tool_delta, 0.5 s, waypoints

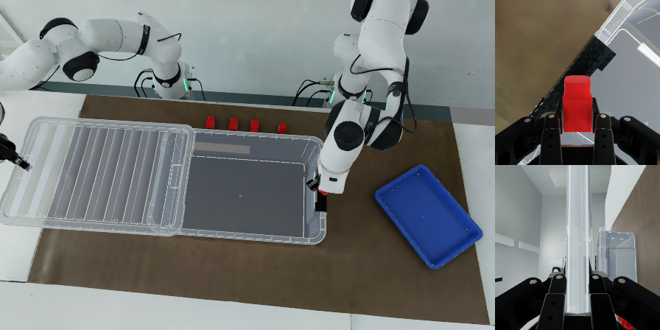R -745 1080 469, 83 -11 -54, 11 99 -3, 15. L 238 1056 397, 1 100 2, -83 2 -55, 31. Camera 1286, 0 92 40, 100 0 0

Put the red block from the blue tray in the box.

R500500500500500500485 L394614561498502501469
